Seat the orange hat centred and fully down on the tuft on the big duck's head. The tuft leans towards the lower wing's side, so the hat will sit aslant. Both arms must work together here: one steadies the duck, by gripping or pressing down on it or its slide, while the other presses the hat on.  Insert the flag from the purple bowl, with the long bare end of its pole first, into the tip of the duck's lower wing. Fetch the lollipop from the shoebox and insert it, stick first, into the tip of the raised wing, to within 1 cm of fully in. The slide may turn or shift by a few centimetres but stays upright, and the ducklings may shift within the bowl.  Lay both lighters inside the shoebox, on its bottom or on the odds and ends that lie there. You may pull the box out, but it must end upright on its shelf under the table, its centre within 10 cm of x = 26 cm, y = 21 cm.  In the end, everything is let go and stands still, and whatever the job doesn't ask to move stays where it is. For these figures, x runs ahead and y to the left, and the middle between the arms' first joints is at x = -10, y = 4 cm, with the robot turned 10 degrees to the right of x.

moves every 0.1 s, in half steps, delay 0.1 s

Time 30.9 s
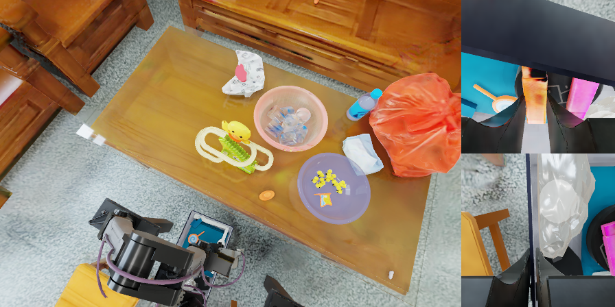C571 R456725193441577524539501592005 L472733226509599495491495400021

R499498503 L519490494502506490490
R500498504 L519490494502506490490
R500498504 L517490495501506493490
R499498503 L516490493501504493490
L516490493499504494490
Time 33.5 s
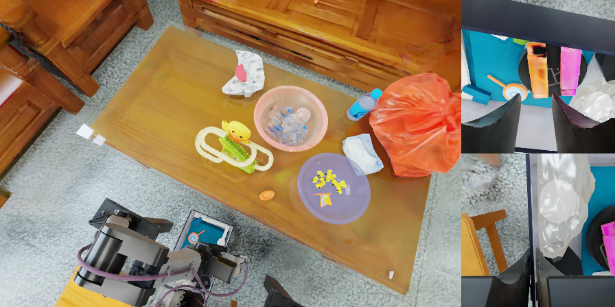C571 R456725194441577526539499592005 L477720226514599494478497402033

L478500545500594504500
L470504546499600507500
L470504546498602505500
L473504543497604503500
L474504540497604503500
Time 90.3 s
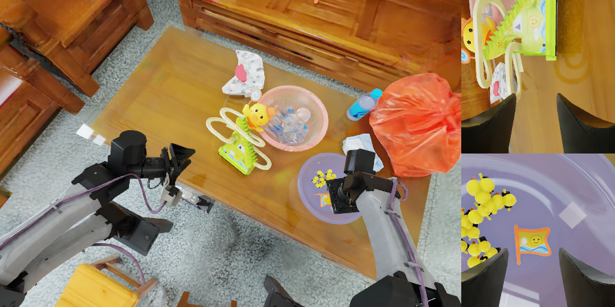C571 R585684271536593501507498400055 L471657300585550515461581456044

R499496503
R499496503
R499496503
R499496503
R498496501
R498496501
R498496501
hold
R496504502501500502460
R495512504501500502460
R493518505501500502463
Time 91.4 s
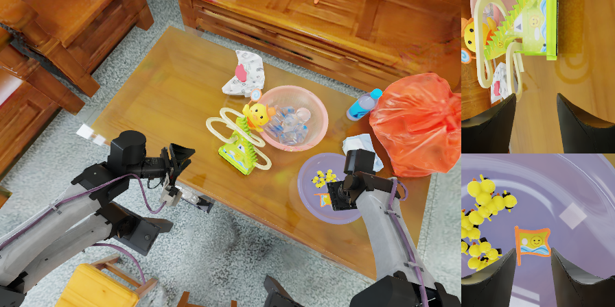C571 R586684272536593501507498400027 L471657300586549515461581456044

R489522505501500502484
R489520500
R490516498
R493512499
R494510501
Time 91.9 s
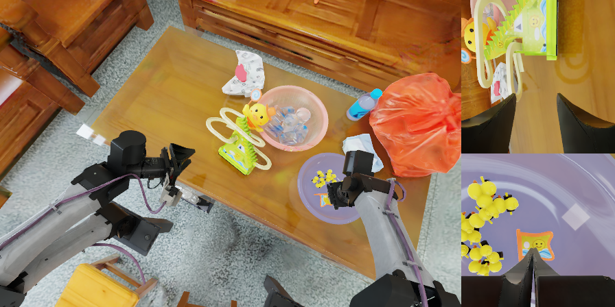C571 R586685272537593502506500400000 L471657300586549515461581456044

R494516501
R494520501
R493526499
R492530497
R491532495495500504500
R492532497495500504500
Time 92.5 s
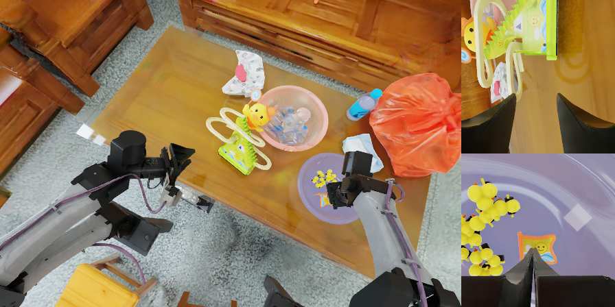C571 R586687273537593503506501400000 L471657300585550516461581456044

R492524497
R492520497
R493514503
R492514508
R494514516
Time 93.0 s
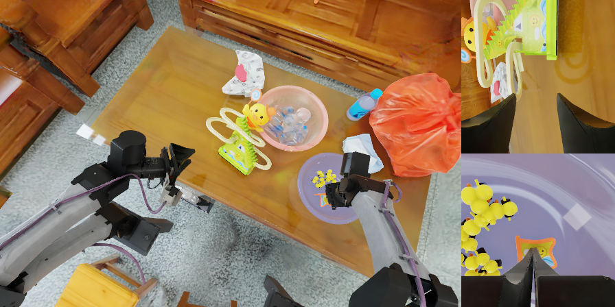C571 R586689273537593502505500400000 L471657300585550516461581456044

R494510522
R495510528
R495510528
R493510529
R492510527
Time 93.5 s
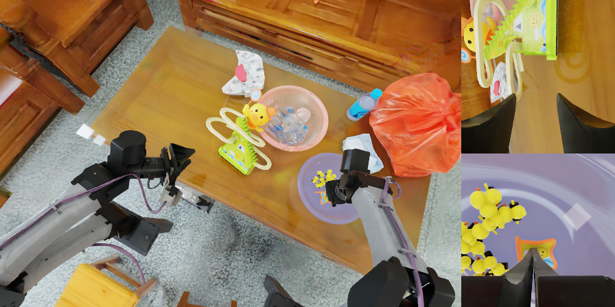C571 R587689275536593502505500400000 L471657300585550516461581456044

R490510522
R490510517
R490502513
R490494513
R491488515
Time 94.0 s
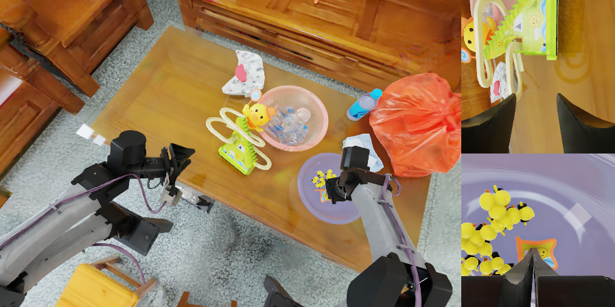C571 R587689276536593501505499400000 L471657300585550516461581456044

R492482517
R494486520
R494488520
R495478513503498501540
R494468507503498501540
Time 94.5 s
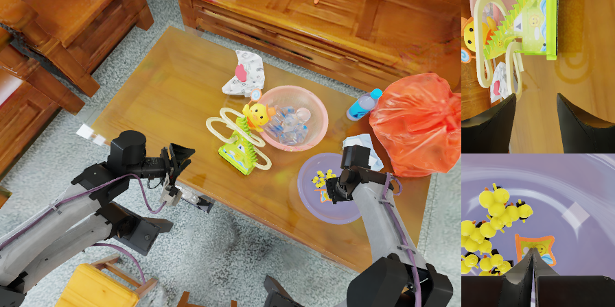C571 R586688276536593500505498400007 L471657300585550516461581456044

R496460506504498500540
R500450509508498499517
R502450514511498500510
R502454519513498499500
R502464519510498498500
